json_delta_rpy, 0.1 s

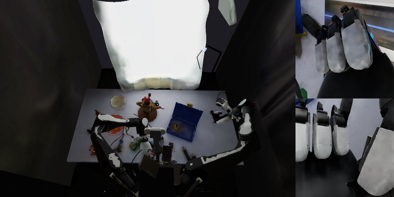R 459 -414 162, 83 3 -56, 52 -40 75, 46, tips 33 109 76, 35 38 82, 22 77 10, 38 76 -3, 52 74 -17. L 183 -11 16, -2 -19 -98, -100 0 2, 16, tips 33 -89 72, 34 -46 74, 21 -71 12, 36 -70 -1, 51 -70 -13. Camera -127 9 1200, 53 3 -85, 4 -100 -2

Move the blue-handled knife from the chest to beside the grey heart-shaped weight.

{"right": {"grip": 0.45}, "left": {"grip": 0.40, "thumb": {"thumb_x": -0.3, "thumb_y": -3.6, "thumb_z": 1.1}, "index": {"index_x": -0.1, "index_y": 3.2, "index_z": 1.2}}}
